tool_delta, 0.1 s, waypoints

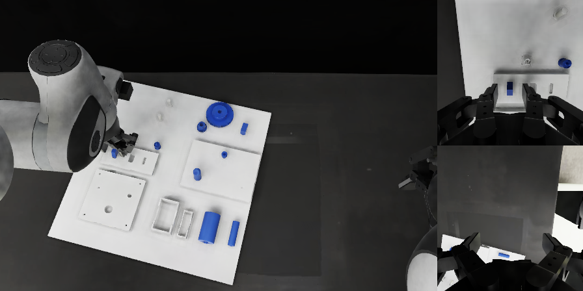R 249 506 103, 0 100 3, 1 3 -100, 85. L -222 778 314, -1 100 0, 97 1 -24, 35. Camera 822, 0 93 38, 100 0 0

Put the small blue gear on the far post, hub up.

L532553449499500513501
